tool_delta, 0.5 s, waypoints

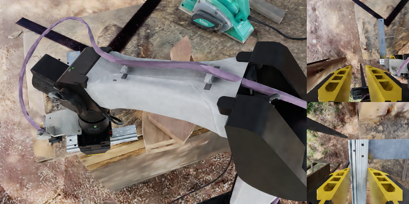R -128 502 182, -18 98 -5, -19 2 98, 36. L -331 314 166, -10 89 45, 98 1 20, 29. Camera 595, 1 87 48, 100 -1 0

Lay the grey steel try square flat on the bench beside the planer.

R454514414498502500464 L513546545488501528499
